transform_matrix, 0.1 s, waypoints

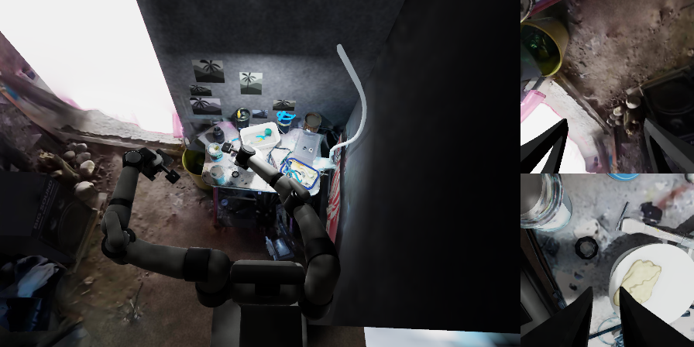R 558 108 104, 17 18 -97, 93 -36 10, 25. L 439 441 229, 11 18 -98, -82 57 1, 70. Camera -102 31 1292, 46 -1 -89, 3 -100 2
right matrix: 0.328 0.929 0.173 0.558 0.916 -0.358 0.182 0.108 0.231 0.099 -0.968 0.104; gripper: 0.025
left matrix: -0.557 -0.823 0.110 0.439 -0.804 0.568 0.177 0.441 -0.208 0.010 -0.978 0.229; gripper: 0.070

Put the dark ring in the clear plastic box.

right matrix: 0.368 0.922 0.122 0.542 0.899 -0.386 0.209 0.137 0.239 0.033 -0.970 0.077
left matrix: -0.562 -0.820 0.108 0.440 -0.801 0.572 0.175 0.441 -0.206 0.012 -0.979 0.229
